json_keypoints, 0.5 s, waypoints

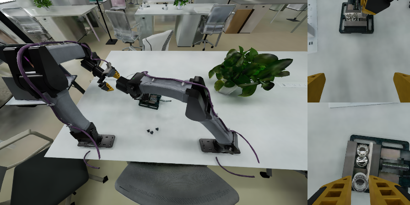R 285 98 90, 56 -4 -83, -7 -100 0, 19. L 333 281 151, -9 -66 -75, -98 18 -4, 91. Camera -79 2 554, 55 4 -83, 4 -100 -2
{"right": {"points": [217.6, 102.6, 189.3, 285.9, 117.7, 89.9, 283.2, 78.8, 89.7]}, "left": {"points": [343.6, 360.4, 240.3, 278.1, 291.2, 148.6, 387.2, 271.5, 152.7]}}

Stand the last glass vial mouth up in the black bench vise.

{"right": {"points": [217.4, 98.6, 195.0, 287.7, 109.1, 96.8, 284.7, 74.2, 97.1]}, "left": {"points": [341.4, 362.4, 235.7, 270.7, 297.2, 144.7, 380.4, 274.5, 144.7]}}
